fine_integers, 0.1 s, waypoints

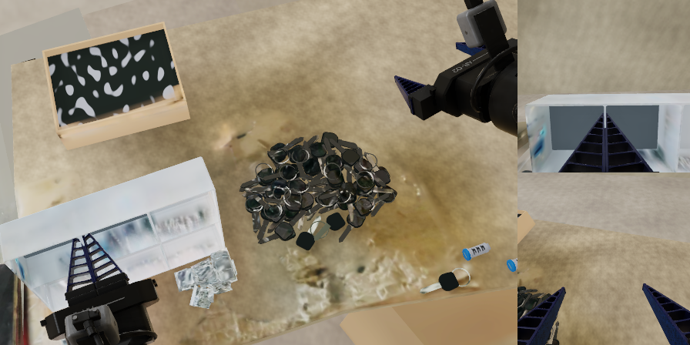R 538 -313 125, 78 23 -58, 27 -96 -1, 103. L 410 175 177, 98 9 15, 9 -100 -3, 2. Camera 158 36 854, 36 -10 -93, -27 -96 0
53789,-31304,12509,-26517,-3501,-13692,10340,40962,17522,17733,-19876,-647,-23162,195

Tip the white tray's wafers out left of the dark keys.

53789,-31304,12509,-26517,-3501,-13692,10340,46316,18101,17733,-23191,-819,-20119,0
